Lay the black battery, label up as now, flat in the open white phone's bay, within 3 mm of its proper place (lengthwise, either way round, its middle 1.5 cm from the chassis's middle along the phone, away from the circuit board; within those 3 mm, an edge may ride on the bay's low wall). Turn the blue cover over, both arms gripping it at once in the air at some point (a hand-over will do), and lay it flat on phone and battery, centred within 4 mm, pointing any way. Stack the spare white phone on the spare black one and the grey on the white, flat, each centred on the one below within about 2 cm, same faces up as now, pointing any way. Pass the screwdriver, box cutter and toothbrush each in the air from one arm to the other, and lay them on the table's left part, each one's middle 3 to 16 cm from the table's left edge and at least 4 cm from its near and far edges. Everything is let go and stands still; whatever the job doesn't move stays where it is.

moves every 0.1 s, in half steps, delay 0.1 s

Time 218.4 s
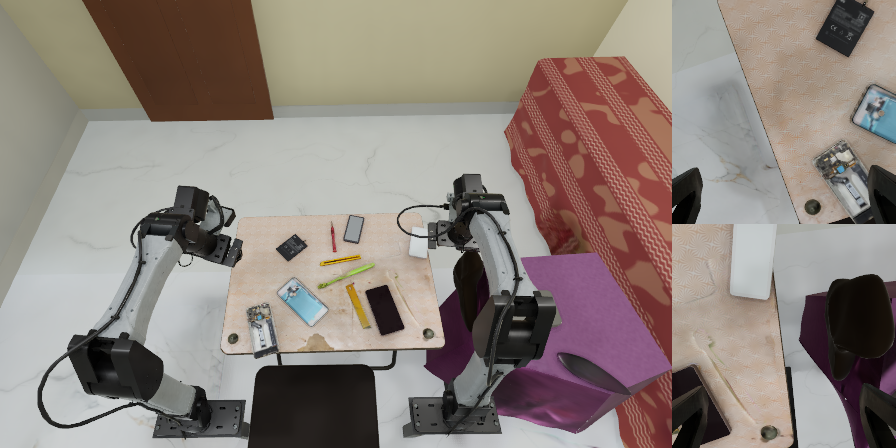C556 R569708367497597522600505494091 L428699359507596527595502468095

R473596592482516501495 L575576575495534507500
R473598588479516503495 L577568579497536506500
R472602582476516502500 L578566580498536505500
R474590562474516503500 L578570576496536505500
R476580543473514501500 L578574572494536506500
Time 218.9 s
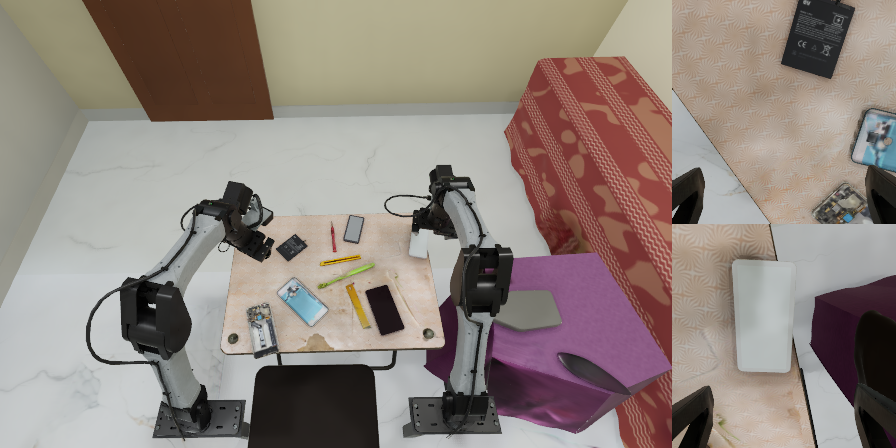C556 R565729389497599513599505485084 L443718373507598518586503449094

R481546511478510501500 L579576569491536505500
R487520484482506501500 L578576564491538505500
R491504466484502500500 L569568551489534504495
R492498473489502501500 L558560535488530502495
R491498480491500500500 L534536509488520502500
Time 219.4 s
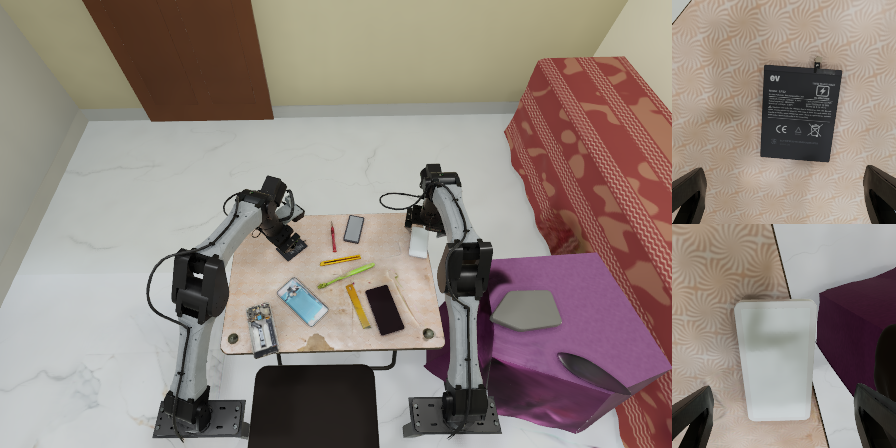C556 R563737395497600506598504480084 L458734388507599514573504432090

R492498481491500500500 L516518491489512501500
R492494486 L504504482491508500500
R493494492 L504498486493506499500
R496498497 L506498490495504498500
L506498490495504498500
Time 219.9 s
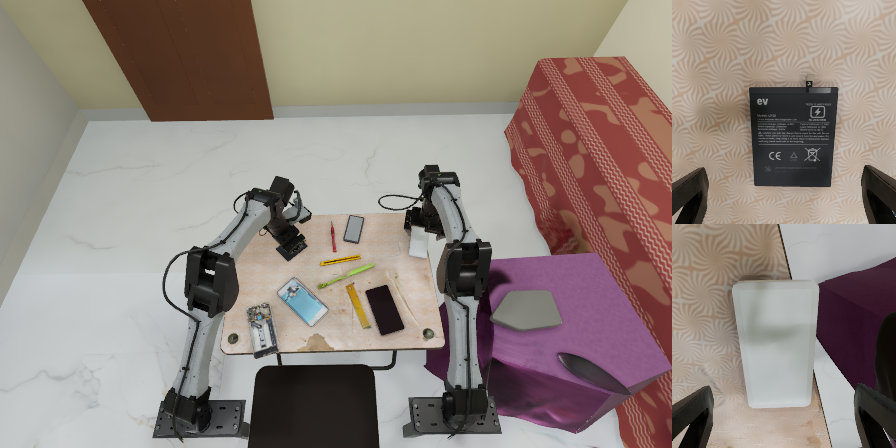C556 R562737392497600502598503479084 L461737389507599511569503427089

L505502493
L505504493
L503506494
L502508495
L501506497
